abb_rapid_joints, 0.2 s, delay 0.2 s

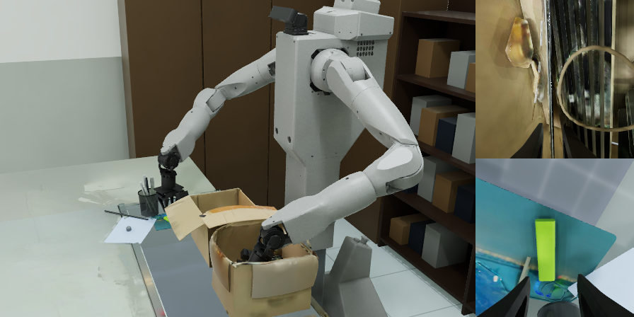R joints -53 -36 83 82 20 -25 69, 573 -125 68, 2 1 -100, 93 37 2, 41. L joints -5 65 -20 -88 -28 -1 41, 508 523 61, 41 -7 -91, -90 15 -41, 16. Camera 988 1747 974, -33 -88 -34, -93 36 0
T_ROB_R: MoveAbsJ [-53.4,-35.9,82.5,82.1,19.9,-24.9,68.9], vmax, fine, tool0;
T_ROB_R: g_MoveTo 40.9;
T_ROB_L: MoveAbsJ [-5.3,64.5,-19.7,-87.9,-28.0,-1.1,41.3], vmax, fine, tool0;
T_ROB_L: g_MoveTo 16.3;

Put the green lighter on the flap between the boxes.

T_ROB_R: MoveAbsJ [-53.1,-35.7,83.0,82.0,20.2,-25.1,69.0], vmax, fine, tool0;
T_ROB_R: g_MoveTo 41.8;
T_ROB_L: g_MoveTo 14.5;
